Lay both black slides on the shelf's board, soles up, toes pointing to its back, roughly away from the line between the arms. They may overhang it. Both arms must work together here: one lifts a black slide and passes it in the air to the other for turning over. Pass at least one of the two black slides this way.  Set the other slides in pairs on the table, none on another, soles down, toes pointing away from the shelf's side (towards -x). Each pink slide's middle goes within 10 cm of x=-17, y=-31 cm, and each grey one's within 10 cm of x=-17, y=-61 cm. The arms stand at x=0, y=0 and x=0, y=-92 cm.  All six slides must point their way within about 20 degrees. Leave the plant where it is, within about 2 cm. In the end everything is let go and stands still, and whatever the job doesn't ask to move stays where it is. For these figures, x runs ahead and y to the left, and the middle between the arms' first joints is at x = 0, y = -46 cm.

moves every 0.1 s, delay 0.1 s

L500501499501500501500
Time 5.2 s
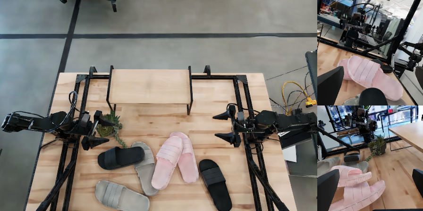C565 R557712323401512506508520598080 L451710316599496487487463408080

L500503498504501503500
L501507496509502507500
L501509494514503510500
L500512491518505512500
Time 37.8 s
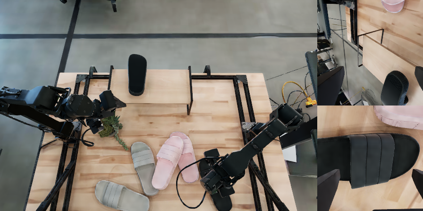C565 R559740276500600503471498596079 L464676327572563528436576492079

R503513499
R502513500500501500500
R501513499
R500514500
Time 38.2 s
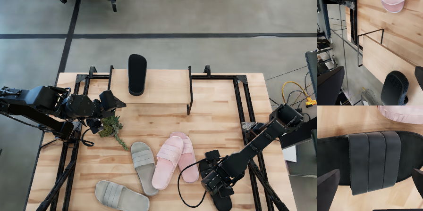C565 R560744276500600502473498596079 L464676327572563528436576492079

R500515500
R500514500
R500514500
R500513499
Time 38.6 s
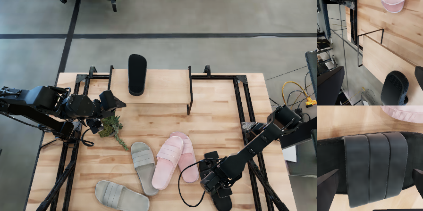C565 R560750276500600502473498596079 L464676327572563528436576492079

R500513500
R500509499
R500507500
R500505501500501499460
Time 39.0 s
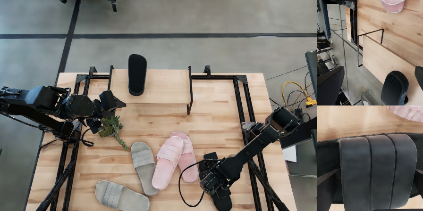C565 R561754276500600502473498596079 L464676327572563528436576492079

R500504500500500499460
R499501500500500500468
R500500500500500500480
R501497500500500500480
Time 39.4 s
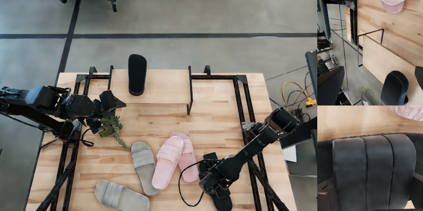C565 R561755276501600502474498596056 L464676327572563528436576492079

R501493500500500500480
R500482501
R500473501
R500464500
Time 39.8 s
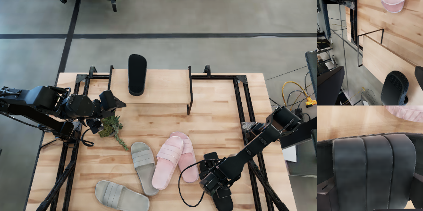C565 R561751276500600502474498596056 L464676327572563528436576492079

R500461500
R500471500
R500482500
R500493501
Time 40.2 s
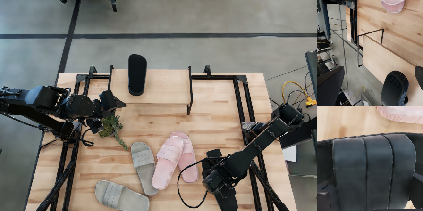C565 R561738276501600502474498596056 L464676327572563528436576492079

R500497500
hold
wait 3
R496498502499503500490
R488493506498509501490
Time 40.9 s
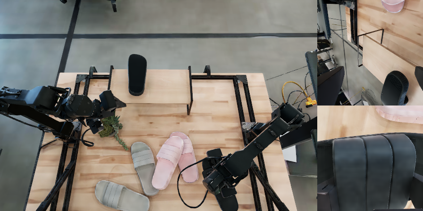C565 R561737276501600502474498597056 L464676327572563528436576492079

R477486513496518502490
R467478521494526503490
R460473530492533503490
R456467540491538504490
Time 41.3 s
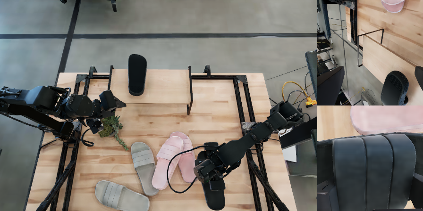C565 R550730282497600496501504600056 L464676327572563528436577492079

R457465549490541504490
R460462557490543505490
R466462562490542505490
R473462565490541505490
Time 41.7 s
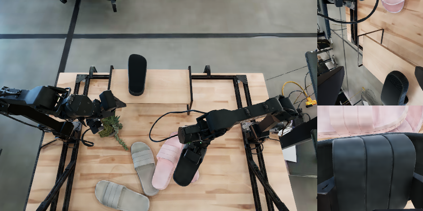C565 R533716303486598488555518582056 L464676327572563528436577492079

R481464564490538506490
R488467560492535506490
R495473550493529505490
R498479537495521504490
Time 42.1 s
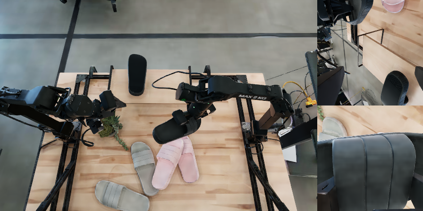C565 R526703328472595488586531541056 L464676327572563528436577492079

R500487523497513502490
R500495509499505501490
hold
hold
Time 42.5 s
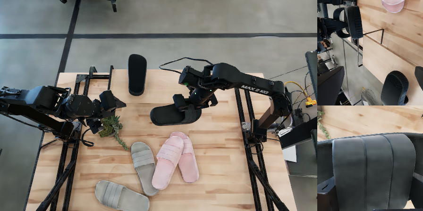C565 R526698336467594489590534526056 L464676327572563528436577492079

hold
hold
L506501499501498499500
L523504498503493497500
L541509493506487494500
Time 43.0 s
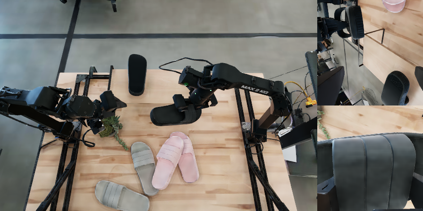C565 R526698336467594489590534526056 L466676327572562530437577492079

L551513488507483491500
L548515483508483489500
L538515483507485489500
L523510487505490492500
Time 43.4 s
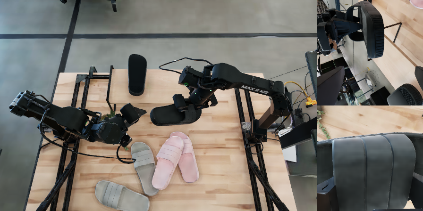C565 R526698336467594489590534526056 L484681322571549551449585488079

L510505494502496496500
L502501499
hold
hold
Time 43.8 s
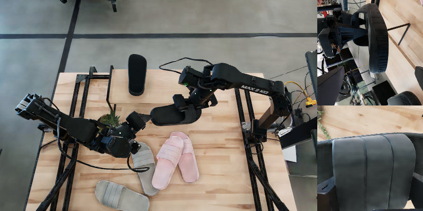C565 R526698336467594489590534526056 L488683320570543557455589488079

hold
hold
L502502502501500500479
L504505504501499501479
L506506506501499501487
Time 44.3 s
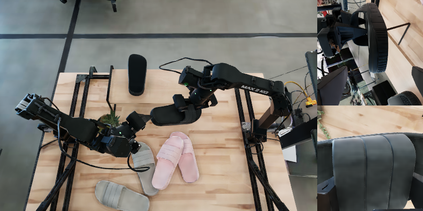C565 R526698336467594489590534526056 L489683320570543557455589489066

L507506507502499500500
L508507508
L508507508501499500500
L509507508
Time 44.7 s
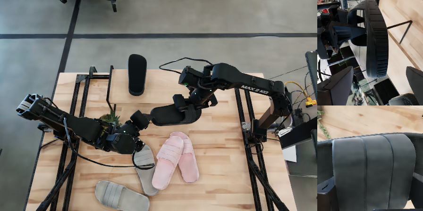C565 R526698336467594489590534526056 L491686323569542559455589490059

L509506508
L506504505
L505502503
L505503503
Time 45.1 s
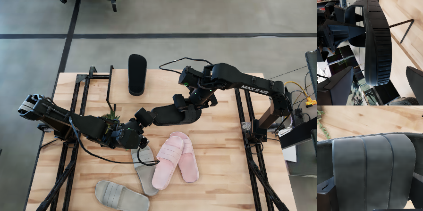C565 R526698336467594489590534526056 L494688326569542559455589489059

L506503505
L504503504
L504502503500500500460
L504502503500500500460
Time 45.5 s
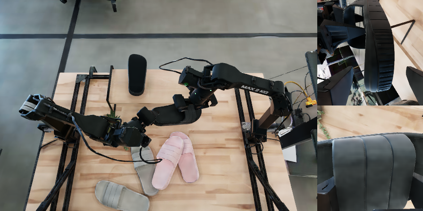C565 R526698336467594489590534526056 L496689327569542559455589489053

L504501503500500500460
L503502502501500500473
L502502501501500500481
L502502501500500500481
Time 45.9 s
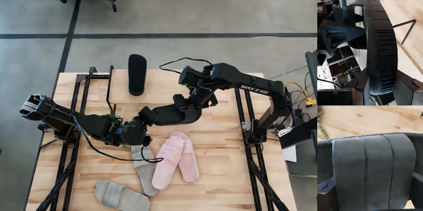C565 R526699336468594490591534526056 L497689328569542559455589489019

L501501501500500500481
hold
R498499499
R498499499
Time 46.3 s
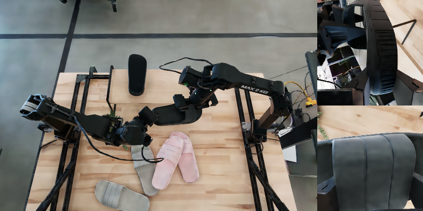C565 R526699336468594490591533526056 L497689328569542559455589490019

R498498499
R499498499
R498499499
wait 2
R499498499
hold
R499498499499499501525
R499498499500499501525
R499496500500500501520
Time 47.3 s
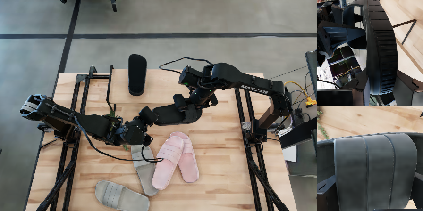C565 R526698336468594489590534526067 L497690328569542559455589490019

R501497501
R504489502502501500500
R507482503503502501500
R514473505508501503500
